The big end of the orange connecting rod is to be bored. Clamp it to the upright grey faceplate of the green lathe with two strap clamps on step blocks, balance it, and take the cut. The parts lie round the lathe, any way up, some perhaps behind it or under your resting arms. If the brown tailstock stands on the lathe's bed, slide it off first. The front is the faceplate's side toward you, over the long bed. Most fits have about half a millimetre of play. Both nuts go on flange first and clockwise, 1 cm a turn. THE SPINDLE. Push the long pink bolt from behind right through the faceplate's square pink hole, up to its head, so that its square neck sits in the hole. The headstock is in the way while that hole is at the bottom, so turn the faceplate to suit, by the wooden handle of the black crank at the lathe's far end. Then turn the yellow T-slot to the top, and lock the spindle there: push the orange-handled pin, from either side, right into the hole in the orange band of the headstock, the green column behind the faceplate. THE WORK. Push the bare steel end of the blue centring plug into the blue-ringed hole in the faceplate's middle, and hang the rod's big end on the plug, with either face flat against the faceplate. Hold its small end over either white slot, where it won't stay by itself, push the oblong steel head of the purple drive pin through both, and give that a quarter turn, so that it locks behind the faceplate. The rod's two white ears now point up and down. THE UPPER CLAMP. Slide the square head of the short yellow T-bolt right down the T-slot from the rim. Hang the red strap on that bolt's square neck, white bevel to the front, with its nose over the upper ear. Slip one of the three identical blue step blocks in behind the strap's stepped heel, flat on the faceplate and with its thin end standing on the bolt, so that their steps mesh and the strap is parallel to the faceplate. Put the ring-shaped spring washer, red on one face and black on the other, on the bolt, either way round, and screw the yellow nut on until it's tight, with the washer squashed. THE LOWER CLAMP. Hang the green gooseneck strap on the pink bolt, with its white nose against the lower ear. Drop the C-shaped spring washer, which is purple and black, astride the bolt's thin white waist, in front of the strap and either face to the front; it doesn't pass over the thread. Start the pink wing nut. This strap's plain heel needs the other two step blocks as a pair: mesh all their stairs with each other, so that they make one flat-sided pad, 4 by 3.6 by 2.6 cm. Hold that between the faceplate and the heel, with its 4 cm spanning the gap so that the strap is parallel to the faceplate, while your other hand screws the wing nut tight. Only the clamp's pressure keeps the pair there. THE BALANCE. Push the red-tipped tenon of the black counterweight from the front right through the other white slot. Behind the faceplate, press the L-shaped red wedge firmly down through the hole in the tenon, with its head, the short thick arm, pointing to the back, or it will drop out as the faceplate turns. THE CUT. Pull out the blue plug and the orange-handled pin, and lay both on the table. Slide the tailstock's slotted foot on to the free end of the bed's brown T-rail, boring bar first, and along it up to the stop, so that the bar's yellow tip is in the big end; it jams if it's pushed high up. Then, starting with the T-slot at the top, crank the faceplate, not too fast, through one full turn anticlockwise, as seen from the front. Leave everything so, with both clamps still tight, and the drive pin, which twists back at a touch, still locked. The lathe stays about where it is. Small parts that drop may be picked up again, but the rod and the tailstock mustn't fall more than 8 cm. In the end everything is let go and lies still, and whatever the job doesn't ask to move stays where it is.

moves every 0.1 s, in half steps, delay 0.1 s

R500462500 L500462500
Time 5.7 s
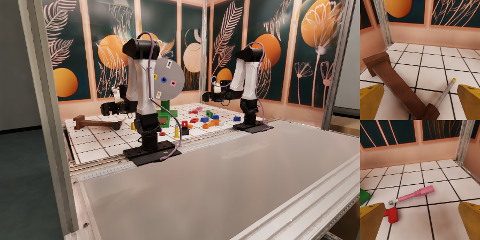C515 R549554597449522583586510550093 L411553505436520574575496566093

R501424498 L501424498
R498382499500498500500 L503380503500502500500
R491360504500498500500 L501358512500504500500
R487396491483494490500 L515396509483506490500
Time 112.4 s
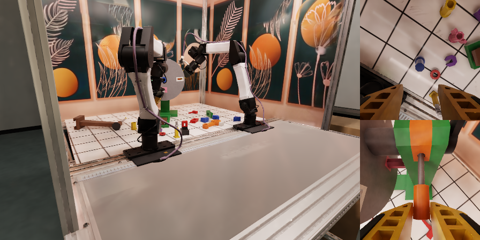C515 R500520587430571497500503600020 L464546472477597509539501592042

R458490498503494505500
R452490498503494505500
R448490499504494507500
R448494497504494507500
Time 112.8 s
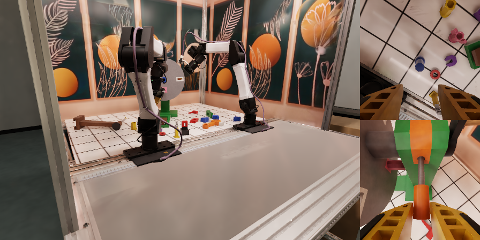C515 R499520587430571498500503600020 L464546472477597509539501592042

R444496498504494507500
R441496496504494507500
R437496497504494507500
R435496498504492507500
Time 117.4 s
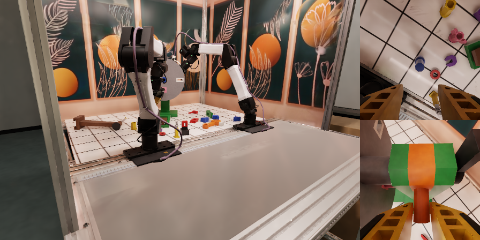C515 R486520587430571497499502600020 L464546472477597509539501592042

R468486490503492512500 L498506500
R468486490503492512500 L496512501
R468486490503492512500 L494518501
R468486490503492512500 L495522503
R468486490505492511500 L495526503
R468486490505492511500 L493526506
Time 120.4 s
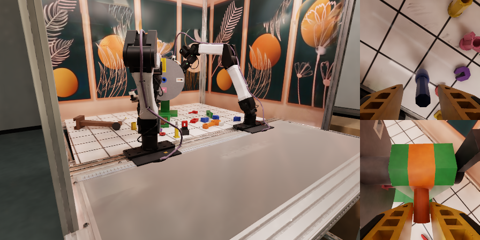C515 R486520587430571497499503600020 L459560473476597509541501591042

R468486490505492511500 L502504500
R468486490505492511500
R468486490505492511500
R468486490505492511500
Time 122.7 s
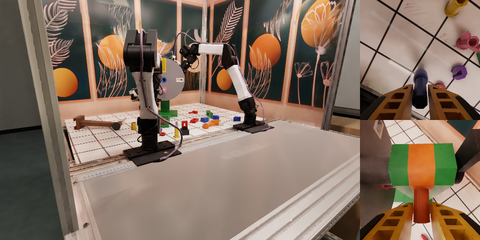C515 R486519586429570497498503600025 L459557475477597511541499591016

R497500503502500501516 L511422536526494495490
R532498519500506494500 L513430544533492492490
R556484525500508492500 L518430553541490492490
R582480531502506491500 L521426565549490490490
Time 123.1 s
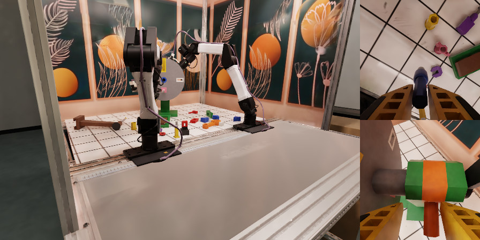C515 R482516583426567494493502600046 L460548481478595521538488592016

R608482536501504487500 L522420577557490489490
R610498536500506484500 L518426570553492490490
R619508527502502483507 L515428568551494491490
R619518515502498483507 L514426564551494491490
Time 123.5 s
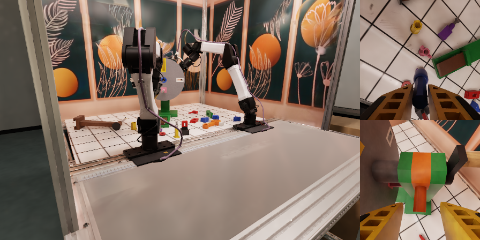C515 R490514588425566493493503600047 L462543487480592535533472590016

R628530508502494483500 L515422568554494492490
R609534507499496482500 L514428556548496494490
R604548494499492482500 L514428554548496494490
R601560476497488480500 L511426553550494493490
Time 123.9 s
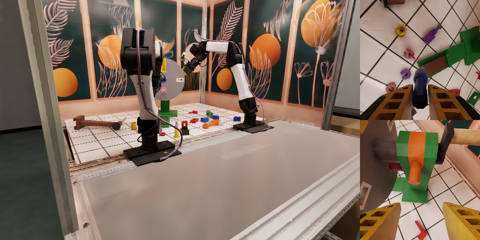C515 R501515591426567492490500599052 L463539493481586547530459586016

R612570463497484480500 L512422557554494492490
R597548475498490484500 L510434547544496495490
R590544463500488485508 L509438545544494495490
R583548446500486485508 L509436545547494496490
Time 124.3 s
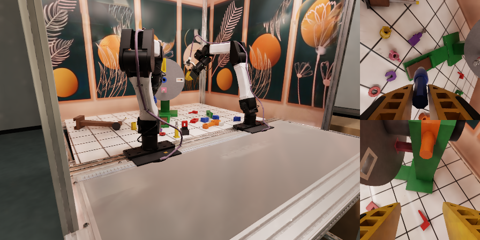C515 R511522588429569486481500598055 L464533498483578560526445579016

R587560428498482484500 L510430547552492495490
R574544450500488485500 L504432540547492496490
R568540450503488487500 L503428543548490496490
R565546440501486487500 L504428547550490495490
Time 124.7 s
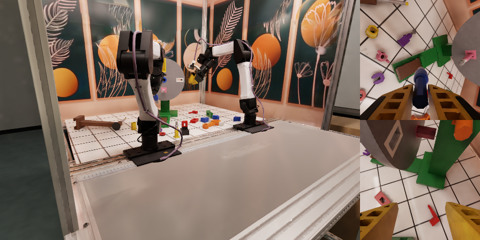C515 R516528579432570480472501596059 L465531501483572568524436573016

R569556422498484486500 L506426548554490494490
R557544440501486487500 L505428542550492495490
R554542439501486489500 L505422544552490495490
R550546429502484491500 L508420547556490494490
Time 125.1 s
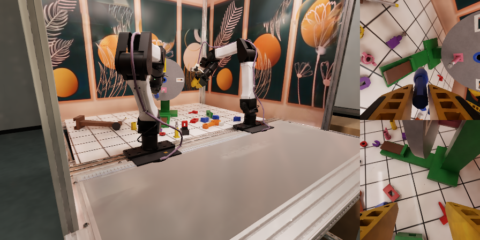C515 R522533570435572475465501594059 L466530505482564575521428566016

R556556411499480490500 L511418551560490493490
R549542432499486490500 L507420542552490493490
R547540434499486490500 L508416546554490492490
R548546430499486490500 L509416549557490489490
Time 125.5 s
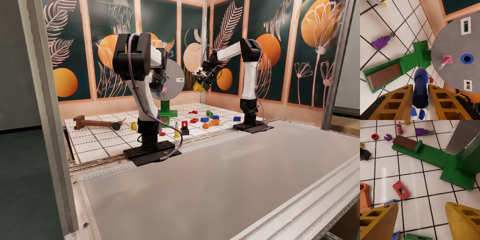C515 R525538560437572470457499590059 L467528510481553582519420557016

R554558412497482488500 L514424554559490489490
R549546432497486488500 L509432545549492490490
R547546434498486490500 L511430545551490489490
R548550430498486492500 L514426546557490488490
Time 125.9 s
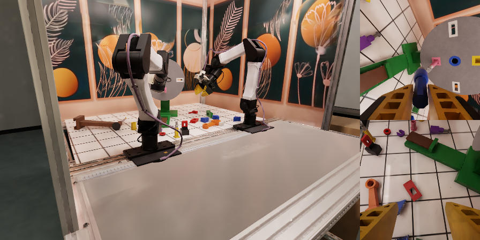C515 R528543551439572465449499586059 L468527515480543588516412546016

R556560411496484491500 L519430549561490487490
R551546431495488489500 L514432540552492487490
R548546436498488490500 L511426536554490484490
R549552434498488490500 L513422536558490483490
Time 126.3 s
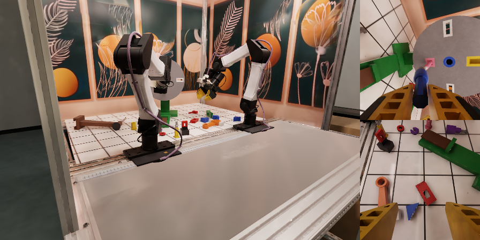C515 R531548541442571460443498582059 L471528520478532592512407535016

R556564413495484489500 L518432539562490482490
R551550433495488489500 L514436530552492485490
R546550439496490491500 L508428533549492483490
R545556441496490491500 L509428535544496485490
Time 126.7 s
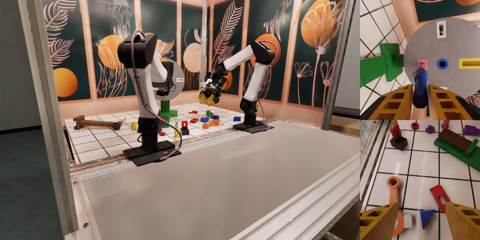C515 R534553531444570455436498577059 L472529525475520595508403523016

R551562431495488489500 L508434539542496485490
R548556438495492489500 L507434533538496486490
R540550453497496488500 L504424532538496488490
R534546462497500488500 L506424530532498490490
